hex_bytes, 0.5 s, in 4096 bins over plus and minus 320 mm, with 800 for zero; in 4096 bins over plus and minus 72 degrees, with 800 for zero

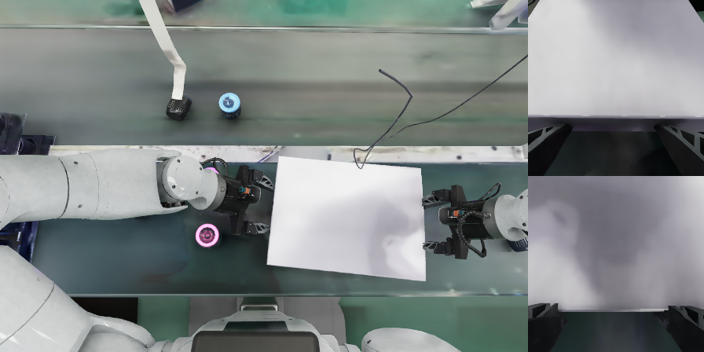R 369 729 88, -41 91 5, 11 0 99, 78. L 15 736 130, 70 71 -7, -11 0 -99, 79. Camera 847, 0 96 27, 100 0 0

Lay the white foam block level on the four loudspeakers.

88A81484680680D7F60007928097918078157EF000
